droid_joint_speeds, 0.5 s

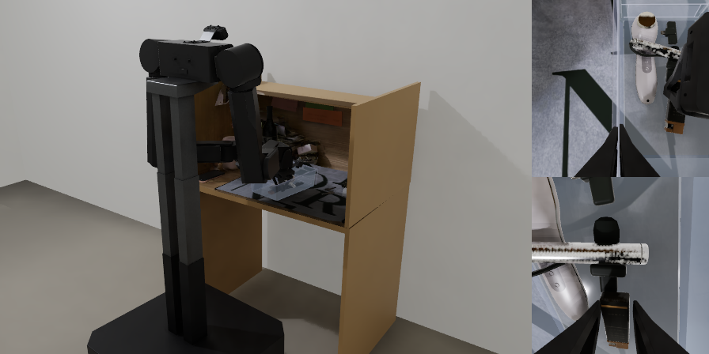R joints -8 3 27 -82 -18 -40 76, 465 -99 21, 10 12 -99, -25 -96 -14, 31. L joints -6 2 -45 92 -6 41 -51, 418 -9 73, 62 -4 -79, -7 -100 -1, 1. Torso joints 17. Base. Camera -1096 -1336 795, 72 61 -34, 65 -76 0

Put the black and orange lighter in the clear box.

[-0.01, 0.03, 0.04, 0.01, -0.02, -0.01, -0.02, 0.68, 0.00, 0.00, 0.00, 0.00, 0.00, 0.00, 0.00, 1.00, 0.000, 0.000, 0.000, 0.000]
